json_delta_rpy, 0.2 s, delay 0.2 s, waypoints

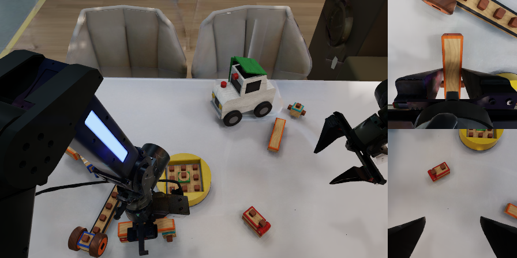R 313 -294 175, -1 50 -87, 100 3 0, 77. L 271 110 55, 0 1 -100, 100 3 0, 31. Camera 5 27 702, 64 -7 -76, -11 -99 0

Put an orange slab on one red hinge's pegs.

{"right": {"position": {"x": 0.1, "y": 0.1, "z": 0.2}, "rotation": {"roll": -0.4, "pitch": 0.0, "yaw": 0.1}, "grip": 0.93}, "left": {"position": {"x": 1.0, "y": -0.2, "z": -5.4}, "rotation": {"roll": 0.2, "pitch": -0.2, "yaw": -0.4}, "grip": 0.00}}
